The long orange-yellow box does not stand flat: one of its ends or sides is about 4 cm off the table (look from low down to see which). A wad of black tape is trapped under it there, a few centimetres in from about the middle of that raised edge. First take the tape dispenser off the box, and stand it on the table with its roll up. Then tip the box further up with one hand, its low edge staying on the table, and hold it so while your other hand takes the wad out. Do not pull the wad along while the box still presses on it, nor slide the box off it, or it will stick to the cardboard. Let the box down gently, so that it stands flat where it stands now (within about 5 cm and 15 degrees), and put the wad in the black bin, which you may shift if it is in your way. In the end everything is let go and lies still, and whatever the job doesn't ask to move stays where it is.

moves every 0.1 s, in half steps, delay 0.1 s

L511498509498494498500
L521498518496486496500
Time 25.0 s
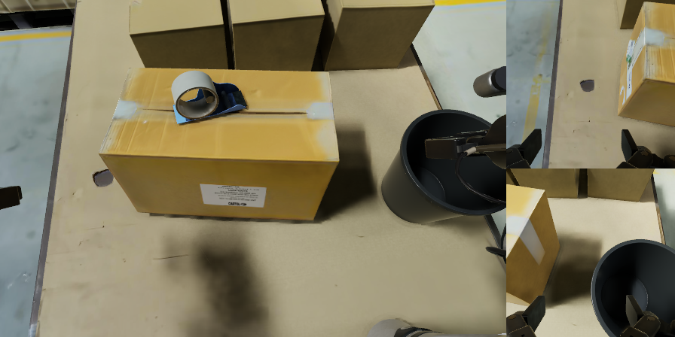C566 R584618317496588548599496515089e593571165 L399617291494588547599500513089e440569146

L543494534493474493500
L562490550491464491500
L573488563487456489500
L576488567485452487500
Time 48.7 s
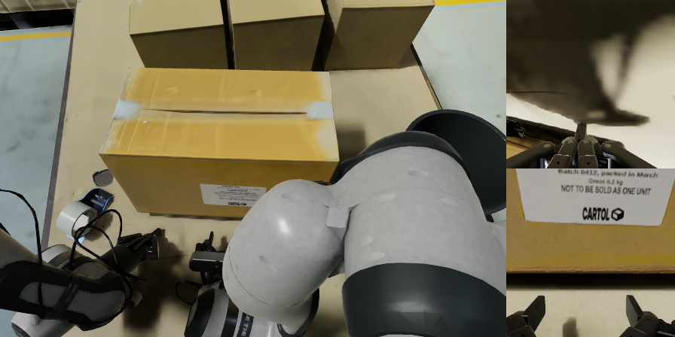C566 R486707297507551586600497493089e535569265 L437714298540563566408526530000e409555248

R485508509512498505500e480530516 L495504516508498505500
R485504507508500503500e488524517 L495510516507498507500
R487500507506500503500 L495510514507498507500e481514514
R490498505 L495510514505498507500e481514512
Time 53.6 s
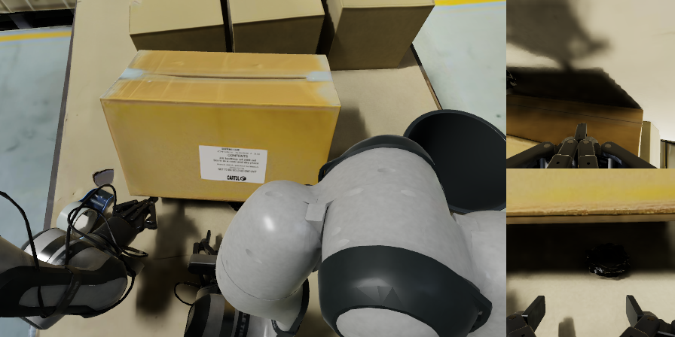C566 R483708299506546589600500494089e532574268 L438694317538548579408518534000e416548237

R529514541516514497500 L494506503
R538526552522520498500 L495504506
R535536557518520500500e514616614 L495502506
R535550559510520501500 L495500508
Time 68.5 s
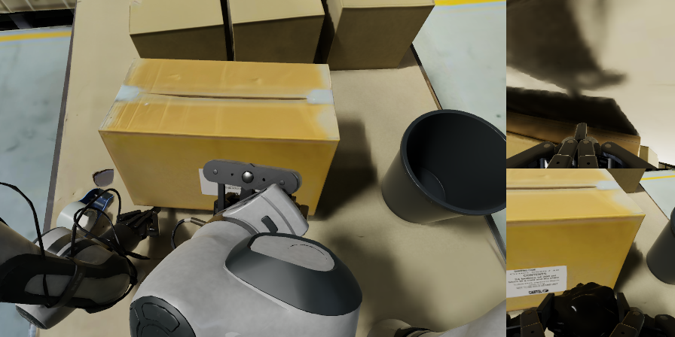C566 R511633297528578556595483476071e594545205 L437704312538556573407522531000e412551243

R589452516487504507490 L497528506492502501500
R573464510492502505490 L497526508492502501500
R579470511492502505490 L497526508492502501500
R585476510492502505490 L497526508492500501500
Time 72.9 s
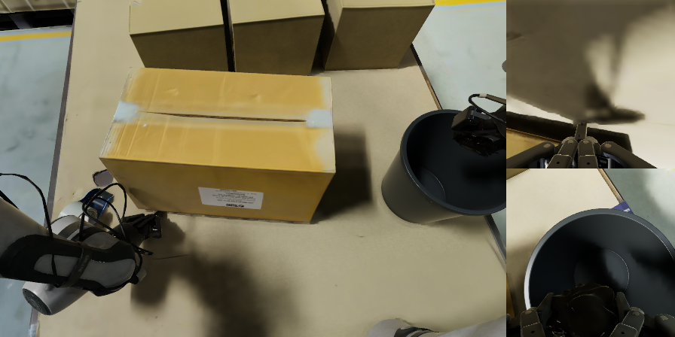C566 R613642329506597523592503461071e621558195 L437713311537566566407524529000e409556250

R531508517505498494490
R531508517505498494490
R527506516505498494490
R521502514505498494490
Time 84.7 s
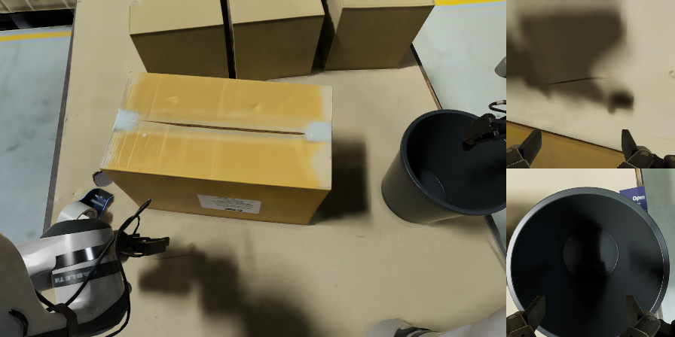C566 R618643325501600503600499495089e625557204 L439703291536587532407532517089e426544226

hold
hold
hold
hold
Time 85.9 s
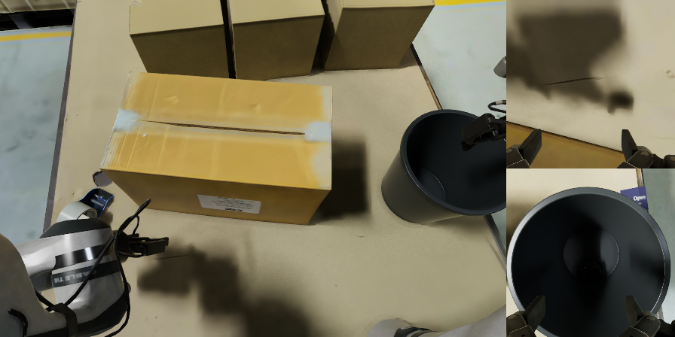C566 R617643325501600503600499496089e625557204 L438703291536588533407532517089e426544226

done
